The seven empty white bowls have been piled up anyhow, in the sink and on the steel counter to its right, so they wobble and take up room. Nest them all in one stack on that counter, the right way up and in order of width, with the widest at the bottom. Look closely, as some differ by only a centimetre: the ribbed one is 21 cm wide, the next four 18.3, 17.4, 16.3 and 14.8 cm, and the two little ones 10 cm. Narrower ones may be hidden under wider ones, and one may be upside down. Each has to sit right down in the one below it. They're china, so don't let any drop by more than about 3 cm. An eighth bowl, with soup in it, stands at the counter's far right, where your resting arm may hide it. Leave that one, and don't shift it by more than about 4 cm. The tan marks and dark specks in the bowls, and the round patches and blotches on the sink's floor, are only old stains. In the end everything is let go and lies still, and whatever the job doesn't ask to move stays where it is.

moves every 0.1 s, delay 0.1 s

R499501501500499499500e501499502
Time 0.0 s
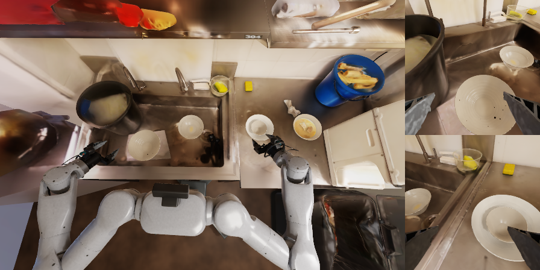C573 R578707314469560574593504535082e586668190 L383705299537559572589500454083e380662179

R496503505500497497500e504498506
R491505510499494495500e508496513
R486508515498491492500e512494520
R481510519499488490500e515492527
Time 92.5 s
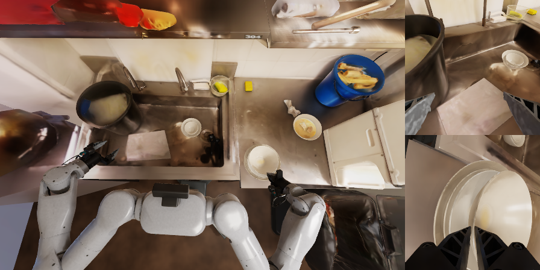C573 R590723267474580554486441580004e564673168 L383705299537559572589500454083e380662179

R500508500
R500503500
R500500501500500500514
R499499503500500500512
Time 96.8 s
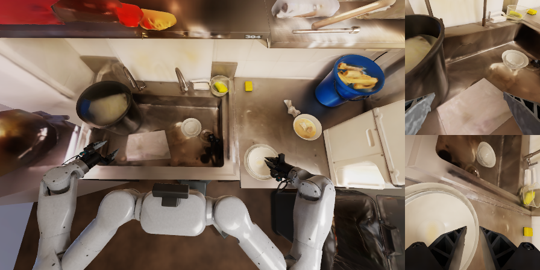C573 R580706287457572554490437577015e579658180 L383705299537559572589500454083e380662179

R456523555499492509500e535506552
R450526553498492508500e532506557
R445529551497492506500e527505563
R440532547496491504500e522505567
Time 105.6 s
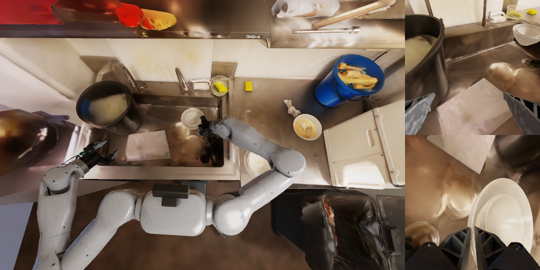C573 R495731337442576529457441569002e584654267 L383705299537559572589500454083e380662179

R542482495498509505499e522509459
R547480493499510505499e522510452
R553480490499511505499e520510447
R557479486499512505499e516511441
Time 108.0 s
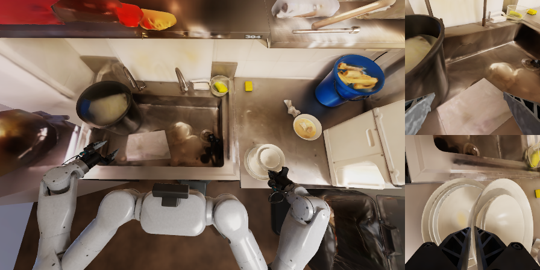C573 R584704269481579558518445581002e560668165 L383705299537559572589500454083e380662179

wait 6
R499506500
R499512501
R499514501
R499514501e497495498
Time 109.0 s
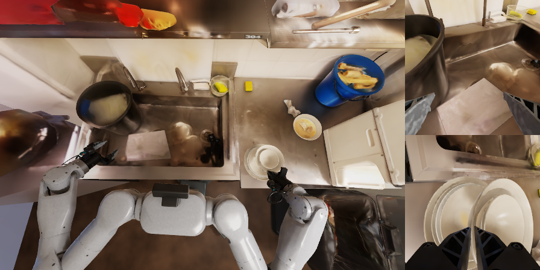C573 R584707269481580557518446582002e560668165 L383705299537559572589500454083e380662179

R499514501e498495498
R499516499
R499515500
R499508501
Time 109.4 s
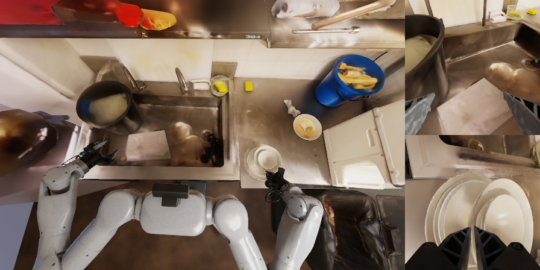C573 R585713269481580557518446582002e559667164 L383705299537559572589500454083e380662179

R499508501
R500512501
R499515501
R499513501
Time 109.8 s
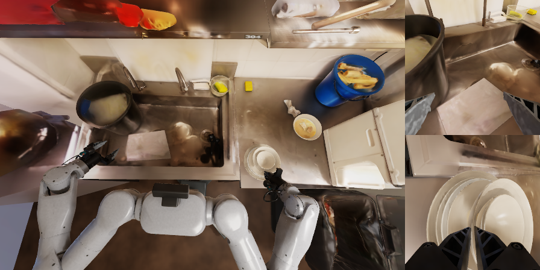C573 R584718269481580557518446582002e559669164 L383705299537559572589500454083e380662179

R499512501
R500512501
R500512501
R500511501
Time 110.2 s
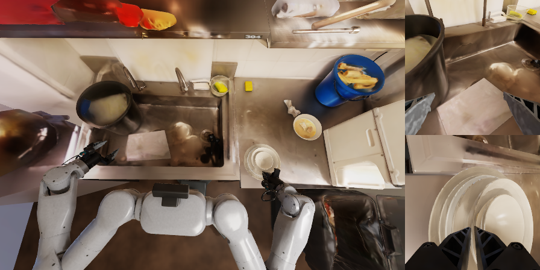C573 R584723269481580557518446582002e559670165 L383705299537559572589500454083e380662179

R500506501
hold
R501499502501500500514
R501498503501500500513
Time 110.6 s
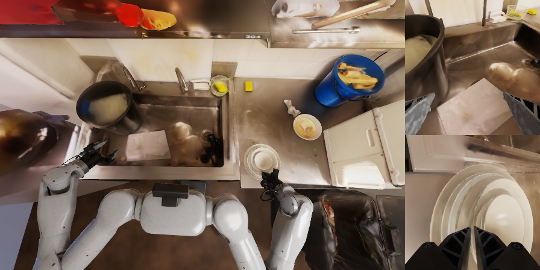C573 R584725269481580557518445582004e559671165 L383705299537559572589500454083e380662179

R501499502500500500508
hold
R500495497
R499490494
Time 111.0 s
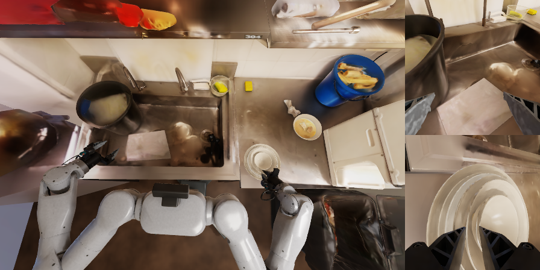C573 R584724270481579558518445581014e559671165 L383705299537559572589500454083e380662179

R499488492
R499492494
R499491495
R499488497
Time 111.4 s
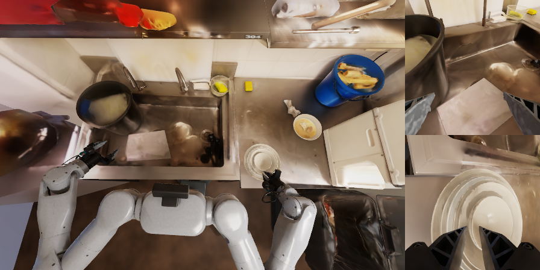C573 R584720268481579558519444581014e557670164 L383705299537559572589500454083e380662179

R500487497
R500487498
R500487498
R500486497
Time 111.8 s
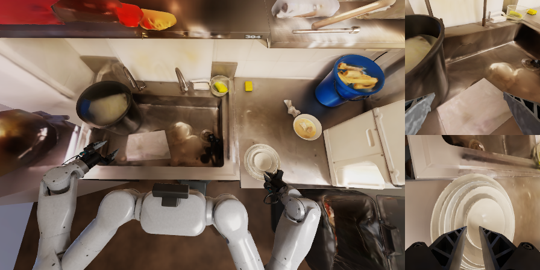C573 R584714267481579559519444581014e557668163 L383705299537559572589500454083e380662179

R500489498
R500490498499500499515
R499488498499500500515
R500487498499500500507
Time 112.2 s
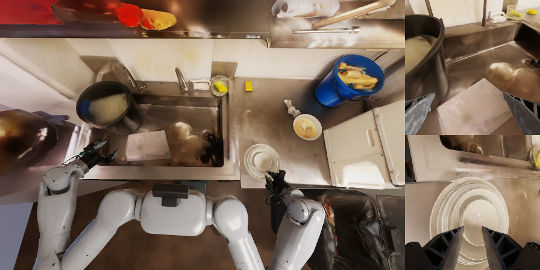C573 R583709267481579558518445581024e556666163 L383705299537559572589500454083e380662179

R500487497
R500486497
R501486497e498483499
R502487498e498481499
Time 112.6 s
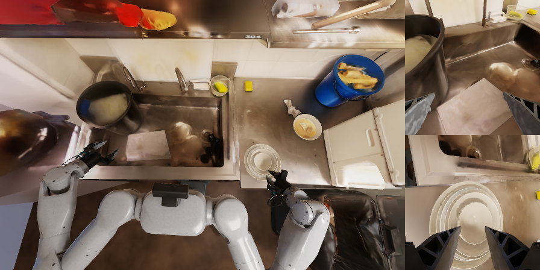C573 R583703266480579558518445581028e556663163 L383705299537559572589500454083e380662179

R502493497
R501492496499500499537
R499489495500500500537
R500487495500500500522e493484498
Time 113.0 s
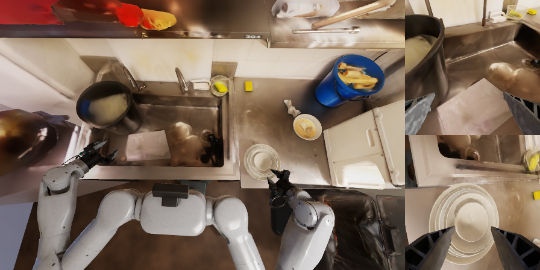C573 R583698265481579558518445581052e556658162 L383705299537559572589500454083e380662179

R501487494e493480498
R501488493
R501488494
R501489495
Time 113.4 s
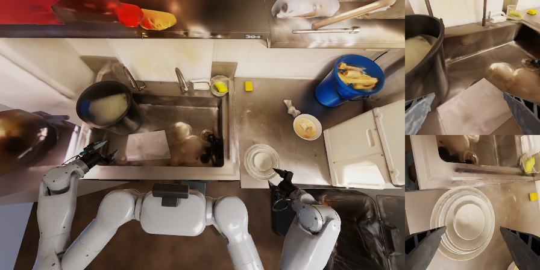C573 R582693264480579558518444581064e553653162 L383705299537559572589500454083e380662179

R501489495499501499519e492482500
R500488495499501499519e490478500
R500489493498501500510
R501493495
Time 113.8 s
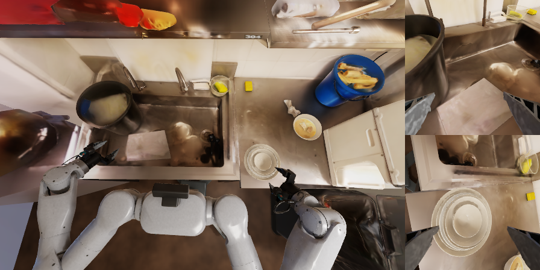C573 R582687262481579558518444581082e551648162 L383705299537559572589500454083e380662179

R502498497
Re497493501
Re497493501
hold
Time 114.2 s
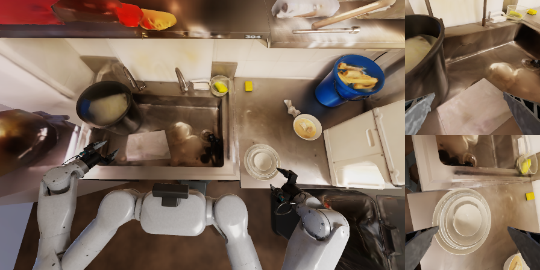C573 R582686261481579558518445581082e550646162 L383705299537559572589500454083e380662179

hold
hold
hold
hold
